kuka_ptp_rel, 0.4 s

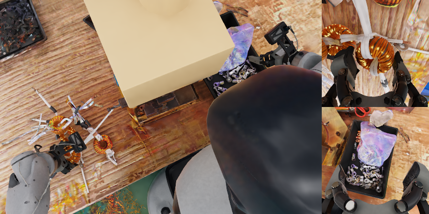R joints -108 -78 124 -132 -51 -28 63, 353 -345 222, 77 22 -60, 25 -97 -3, 121. L joints 71 -19 -49 -85 85 -52 -4, 320 433 50, 10 -25 -96, -99 -11 -8, 71. Camera 147 136 1174, 17 -8 -98, -44 -90 0

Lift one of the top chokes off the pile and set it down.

L: PTP_REL {A1 0.30, A2 0.87, A3 -0.26, A4 -0.93, A5 -0.92, A6 0.20, A7 -0.53}
L: GRIP(30.6)
